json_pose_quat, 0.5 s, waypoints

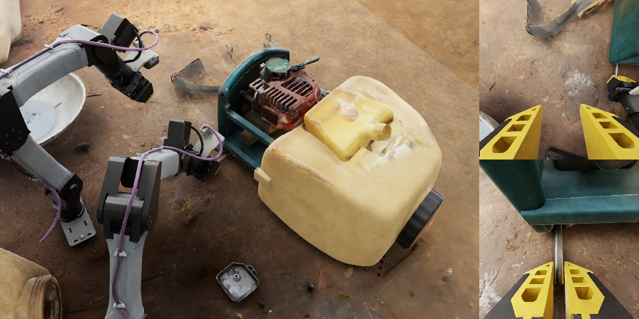R 395 153 18, 68 13 -72, 21 -98 3, 10. L 288 345 198, 38 14 -91, 34 -94 -1, 47. Camera 97 -489 986, 31 51 -80, 86 -52 0
{"right": {"position": [0.395, 0.153, 0.018], "rotation": [0.026, -0.922, -0.106, -0.371], "gripper": 0.010}, "left": {"position": [0.288, 0.345, 0.198], "rotation": [0.039, -0.963, -0.170, -0.205], "gripper": 0.047}}

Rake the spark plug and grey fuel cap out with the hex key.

{"right": {"position": [0.386, 0.157, 0.021], "rotation": [0.030, -0.932, -0.107, -0.346], "gripper": 0.000}, "left": {"position": [0.287, 0.344, 0.198]}}
